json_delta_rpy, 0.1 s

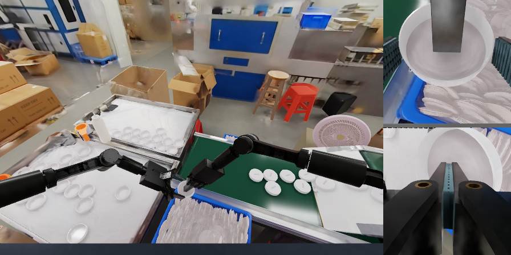R 463 30 161, 0 57 -82, -1 -82 -57, 0. L 463 46 156, -1 -74 -67, -100 -1 2, 77. Base. Camera 107 0 838, 76 1 -65, 0 -100 -1

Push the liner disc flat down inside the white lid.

{"right": {"position": {"x": -1.3, "y": -4.5, "z": 4.1}, "rotation": {"roll": -0.2, "pitch": -0.1, "yaw": 0.2}}, "left": {"position": {"x": 0.8, "y": 2.8, "z": -1.4}, "grip": 0.78}}
